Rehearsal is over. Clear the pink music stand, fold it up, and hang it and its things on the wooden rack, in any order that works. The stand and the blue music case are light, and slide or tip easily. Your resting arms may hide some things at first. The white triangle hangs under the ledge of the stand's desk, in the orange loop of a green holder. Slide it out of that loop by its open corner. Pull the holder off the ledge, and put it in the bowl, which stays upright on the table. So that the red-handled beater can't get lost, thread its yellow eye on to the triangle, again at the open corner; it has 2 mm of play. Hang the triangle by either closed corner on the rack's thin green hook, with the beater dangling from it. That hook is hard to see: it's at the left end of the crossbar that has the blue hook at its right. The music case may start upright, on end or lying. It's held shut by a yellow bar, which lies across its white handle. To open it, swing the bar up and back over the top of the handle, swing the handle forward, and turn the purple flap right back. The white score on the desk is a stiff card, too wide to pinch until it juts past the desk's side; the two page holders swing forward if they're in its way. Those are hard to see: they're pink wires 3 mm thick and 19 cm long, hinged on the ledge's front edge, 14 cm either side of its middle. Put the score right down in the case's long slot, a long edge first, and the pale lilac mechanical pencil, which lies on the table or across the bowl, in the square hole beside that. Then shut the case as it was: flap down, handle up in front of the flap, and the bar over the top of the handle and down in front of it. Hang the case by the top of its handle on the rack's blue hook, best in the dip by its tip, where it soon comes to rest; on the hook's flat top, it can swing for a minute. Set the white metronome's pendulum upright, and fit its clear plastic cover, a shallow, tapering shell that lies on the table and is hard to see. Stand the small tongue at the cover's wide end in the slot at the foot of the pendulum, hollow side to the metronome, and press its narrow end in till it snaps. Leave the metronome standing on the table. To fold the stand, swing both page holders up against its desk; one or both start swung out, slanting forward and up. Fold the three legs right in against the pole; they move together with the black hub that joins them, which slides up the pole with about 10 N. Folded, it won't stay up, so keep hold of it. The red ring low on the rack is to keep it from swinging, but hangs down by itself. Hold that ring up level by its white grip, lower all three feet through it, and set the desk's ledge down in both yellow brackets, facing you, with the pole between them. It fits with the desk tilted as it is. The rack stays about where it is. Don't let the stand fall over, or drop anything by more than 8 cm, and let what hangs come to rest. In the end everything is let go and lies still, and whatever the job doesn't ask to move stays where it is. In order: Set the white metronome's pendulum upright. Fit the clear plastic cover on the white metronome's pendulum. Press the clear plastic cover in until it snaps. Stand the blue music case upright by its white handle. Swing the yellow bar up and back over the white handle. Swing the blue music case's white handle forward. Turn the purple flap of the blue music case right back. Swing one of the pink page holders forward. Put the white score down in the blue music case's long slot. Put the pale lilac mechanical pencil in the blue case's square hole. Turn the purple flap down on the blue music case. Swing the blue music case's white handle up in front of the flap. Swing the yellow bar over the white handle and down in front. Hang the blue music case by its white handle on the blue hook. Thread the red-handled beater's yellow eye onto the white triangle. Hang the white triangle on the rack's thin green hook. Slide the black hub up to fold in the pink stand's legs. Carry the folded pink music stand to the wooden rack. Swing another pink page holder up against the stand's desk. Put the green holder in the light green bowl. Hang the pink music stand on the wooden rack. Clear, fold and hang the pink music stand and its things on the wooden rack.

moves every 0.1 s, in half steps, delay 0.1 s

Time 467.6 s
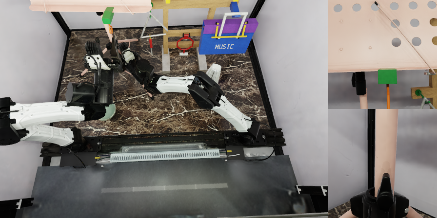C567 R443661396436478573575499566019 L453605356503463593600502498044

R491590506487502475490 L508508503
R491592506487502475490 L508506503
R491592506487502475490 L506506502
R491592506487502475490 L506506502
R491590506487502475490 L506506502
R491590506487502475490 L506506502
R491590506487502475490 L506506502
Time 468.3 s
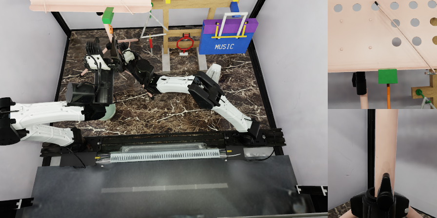C567 R443661396436478573575499566019 L453605356503464593600502498044

R491592506487502475490 L504504500
R491592506487502475490 L504504500
R491590506487502475490 L504504500
R491590506487502475490 L504504500
R491590506487502475490 L503504499
R491592506487502475490
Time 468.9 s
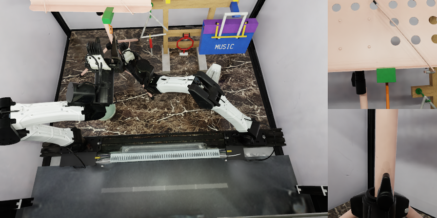C567 R443661396436478573575499566019 L453605356503464593600503498044

R491590506487502475490
R491590506487502475490
R491590506487502475490 L500496514501502498500
R491590506487502475490 L499492528499504497500
R491590506487502475490 L501488539500506496500
R491592506487502475490 L497480546502506494500
R491590506487502475490 L495468544502508489500
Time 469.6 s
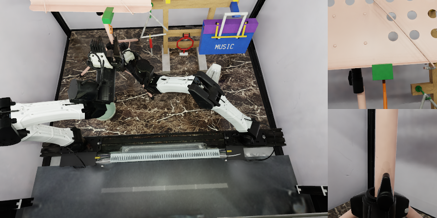C567 R443661396436478573575499566019 L454607360504465594600505497044

R491590506487502475490 L496462543503508488500
R491592506487502475490 L500464540502508489500
R491592506487502475490 L502466537503506492500
R491590506487502475490 L504472534502506494500
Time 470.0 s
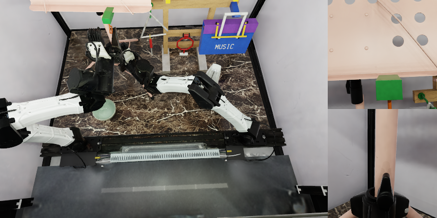C567 R443661396436478573575499566019 L453604366505465594600502496044

R491592506487502475490 L504476531503504495500
R491590506487502475490 L502476527503504495500
R491590506487502475490 L497476519504504493500
R491592506487502475490 L495474516503502492500
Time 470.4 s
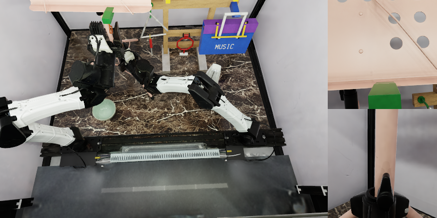C567 R443661396436478573575499566019 L455603371506465594600504495044

R491590506487502475490 L493472515504502491500
R491592506487502475490 L493470519504500491500
R491592506487502475490 L491472521503500492500
R491592506487502475490 L492476516503500492500
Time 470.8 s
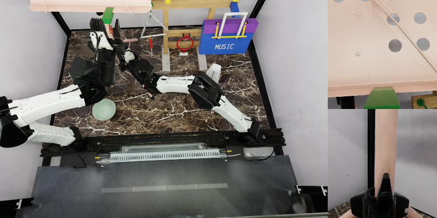C567 R443661396436478573575499566019 L455602373507465594600503494044

R491590506487502475490 L492476509503502492500
R491590506487502475490 L491476503504500491500
R491592506487502475490 L489476502505500492500
R491590506487502475490 L486476503505500492460
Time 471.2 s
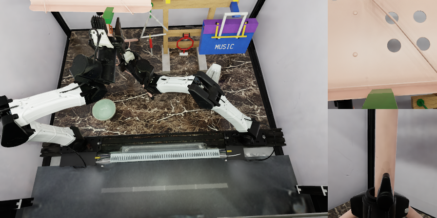C567 R443661396436478573575499566019 L456602374507466594600504493044

R491592506487502475490 L486476503505500492460
R491590506487502475490 L487478501504500491472
R491592506487502475490 L487480501503498492477
R491592506487502475490 L487480501504498493477
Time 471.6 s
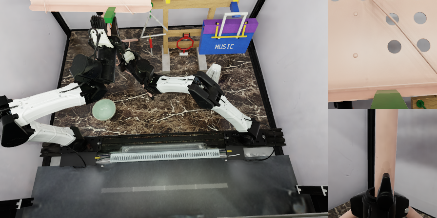C567 R443661396436478573575499566019 L456602374508465594600503493024

R491592506487502475490 L487478501504498493477
R491590506487502475490 L487480501504498493490
R491590506487502475490 L487480501504498493490
R491590506487502475490 L487478501504498493490
R491592506487502475490 L487480501504498493490
R491592506487502475490 L487478501504498493490
R491590506487502475490 L487480501504498493490
R491592506487502475490 L487480501504498493490
R491592506487502475490 L487480501504498493490
R491592506487502475490 L491484499503498495490
R491590506487502475490 L494488498502500497490
R491592506487502475490 L498494496501500498490
R491592506487502475490 L499498494500500500490
R491592506487502475490 L498496484
R490592505487502475490 L498492473
R491592506487502475490 L498490463
R491590506487502475490 L493488455
R491590506487502475490 L486488462
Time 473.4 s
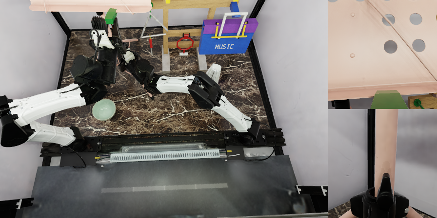C567 R443661396436478573575499566019 L457601372509466594600503492024

R491592506487502475490 L480488465
R491590506487502475490 L480490465
R491590506487502475490 L481488464
R491592506487502475490 L480490468
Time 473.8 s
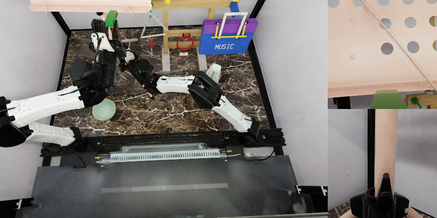C567 R443661396436478573575499566019 L458601369509467594600504492024

R490592508487502475490 L478490471
R491592506487502475490 L479490470
R491590506487502475490 L478488467
R491590506487502475490 L480488465
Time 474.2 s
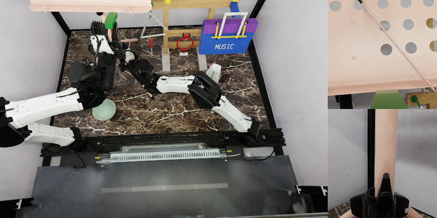C567 R443661396436478573575499566019 L457600366509466594600504492024

R491590506487502475490 L480494475
R491590506487502475490 L484504485
R491592506487502475490 L489510491496496502490
R491590506487502475490 L491512492498496503490
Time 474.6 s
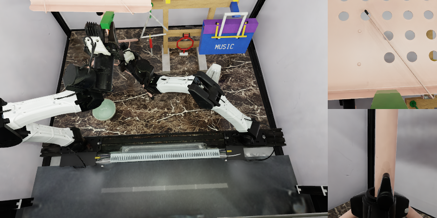C567 R443661396436478573575499566019 L456597363508464593600501492024

R490590508487502475490 L491512492
R491592506487502475490 L492512490
R491590506487502475490 L493510493
R491590506487502475490 L493504496
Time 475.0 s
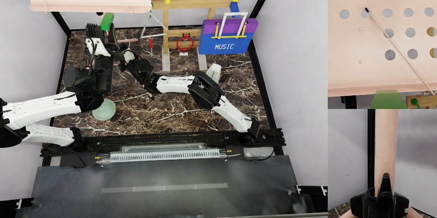C567 R443661396436478573575499566019 L456598363508465593600503493024

R491592506487502475490 L494500498
R491590506487502475490 L498502499
R491592506487502475490
R491592506487502475490
